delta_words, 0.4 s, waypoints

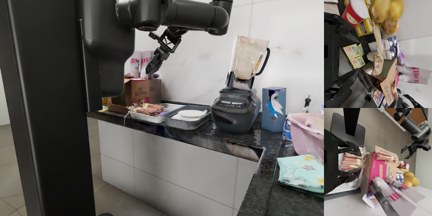R -76 40 1139, -54 79 30, 47 -2 88, 46. L -518 138 1319, 75 57 35, 44 -3 -90, 95. Camera 299, 0 21 98, 100 0 0

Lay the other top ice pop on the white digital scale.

R right 38 down 146 tipnear 1 close 2
